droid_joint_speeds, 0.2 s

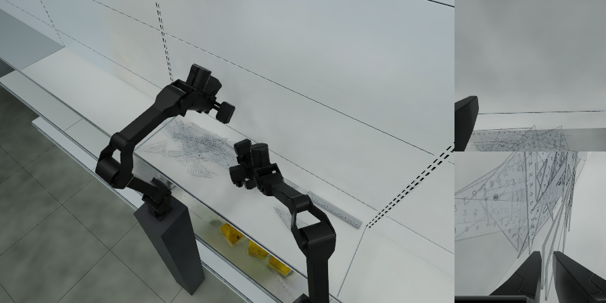R joints 54 123 80 10 -10 -96, 317 184 77, 34 78 -53, 21 48 85, 6. L joints -1 69 73 -44 1 0, 347 300 269, 76 -3 -65, -3 -100 1, 86. Camera -205 -148 949, 48 36 -80, 60 -80 0

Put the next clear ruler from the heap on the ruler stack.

[-0.01, 0.01, -0.39, 1.02, -0.06, 0.12, 1.00, 0.00, 0.00, 0.00, 0.00, 0.00, 0.00, 0.00]
